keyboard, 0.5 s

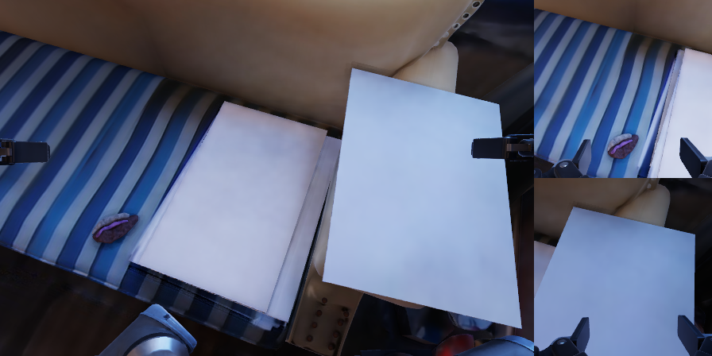R 366 450 258, 1 87 49, 100 -1 0, 87. L -374 453 250, 0 88 48, 100 0 -1, 88. Camera 875, 1 91 42, 100 -1 0

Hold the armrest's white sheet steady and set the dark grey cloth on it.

L> a26 f136 w25 k10 e21 j7
